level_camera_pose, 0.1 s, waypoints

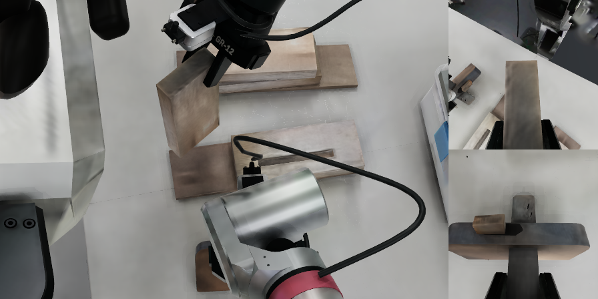R 44 891 189, 2 100 0, 100 -2 5, 29. L -26 735 415, -47 77 -44, -68 0 73, 28. Camera 988, 0 93 38, 100 0 0
R511723297502600500600498505029 L494684354453577456432500573028

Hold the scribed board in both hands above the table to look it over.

R511725297502600500600498504053 L494684354454576455432501573013
